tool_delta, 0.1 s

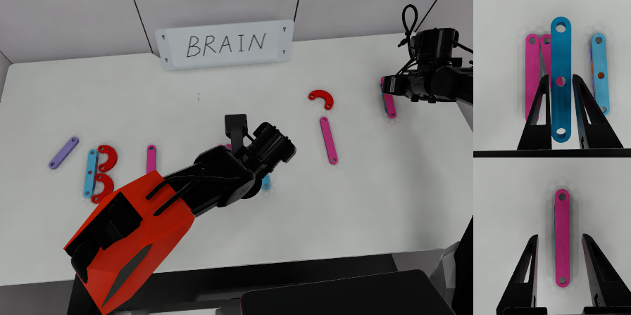R 402 647 483, 2 79 62, 100 0 -2, 41. L -1 633 275, -4 79 61, 100 0 6, 21. Camera 712, 0 91 40, 100 0 0

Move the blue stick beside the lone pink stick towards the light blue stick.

R495503511501500500501 L455551475491500511489
